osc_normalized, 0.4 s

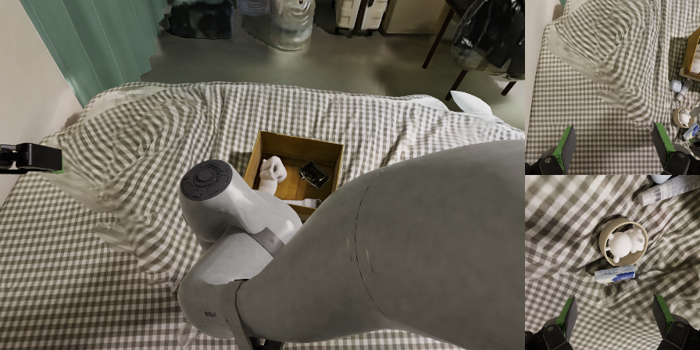R 282 39 124, -3 -7 -100, 55 -83 4, 88. L 351 324 426, 50 0 -87, 1 -100 0, 88. Camera 53 3 834, 55 -2 -83, -4 -100 0

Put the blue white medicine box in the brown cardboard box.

[0.004, -0.005, -0.037, 0.009, 0.003, 0.104, -1.00, 0.000, 0.000, 0.000, 0.000, 0.000, 0.000, -1.00]
